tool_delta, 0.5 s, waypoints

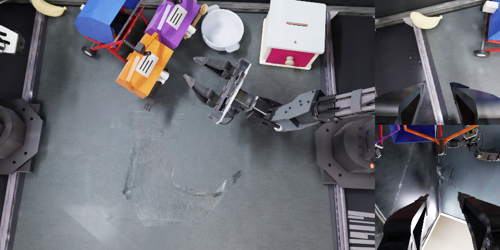R 18 701 315, -87 -15 47, -48 -1 -88, 39. L -420 776 420, 13 88 45, 96 1 -28, 33. Camera 939, 1 97 26, 100 -1 0

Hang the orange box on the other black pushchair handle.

R502501497500501500501 L500500500500500500501
